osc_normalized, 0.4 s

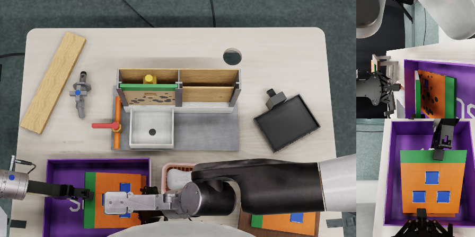R 194 89 89, -2 57 -82, 100 1 -1, 0. L 224 201 89, -11 -87 -48, -1 48 -88, 8. Camera 145 -1 1092, 25 0 -97, -1 -100 0

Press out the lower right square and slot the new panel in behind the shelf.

[-0.011, 0.036, -0.014, -0.012, -0.012, -0.012, 1.00, -0.001, -0.007, -0.016, 0.029, 0.001, 0.000, 1.00]
